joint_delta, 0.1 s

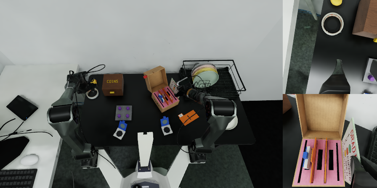R joints -4 99 -39 -61 -24 35, 402 -256 180, 70 30 -65, 44 -90 6, 3. L joints 6 101 -70 -2 48 -5, 388 333 213, 26 0 -97, 16 -99 4, 51. Camera -167 10 1078, 51 -2 -86, -5 -100 -1

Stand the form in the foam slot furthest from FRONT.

R499508505512464494497 L500500500500500500499
